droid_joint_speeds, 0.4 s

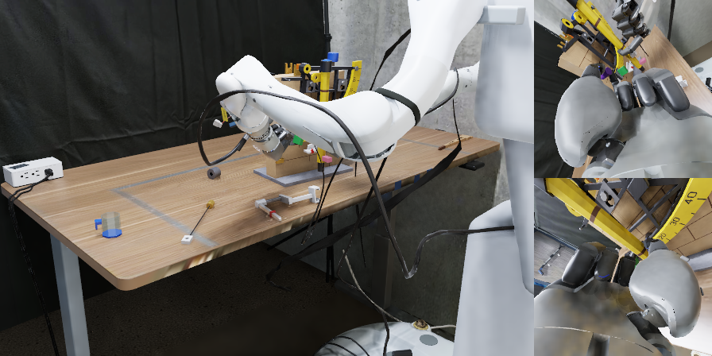R joints -22 -49 -86 -139 -141 22 44, 424 54 170, 99 -15 8, -15 -99 0, 19, tips -78 -148 222, -76 -176 223, -38 -138 130, -17 -140 127, 0 -149 119. L joints 67 40 -23 -110 -76 79 -12, 422 208 206, 12 -96 26, 13 -25 -96, 12, tips -51 159 216, -53 182 218, -22 149 125, -2 151 121, 15 158 110. Camera -520 1135 496, 69 -64 -32, -68 -73 0

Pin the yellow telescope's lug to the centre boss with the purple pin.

[0.00, 0.00, 0.00, 0.00, 0.00, 0.00, 0.00, 1.00, 0.000, 0.000, 0.000, 0.000, 0.000, 0.000, 0.000, 0.000, 0.000, 0.000, 0.000, 0.000, 0.000, 0.000, 0.000, 0.09, 0.02, 0.01, 0.00, -0.37, -0.08, 0.29, 1.00, 0.000, 0.000, 0.000, 0.000, 0.000, 0.000, 0.000, 0.000, 0.000, 0.000, 0.000, 0.000, 0.000, 0.000, 0.000]
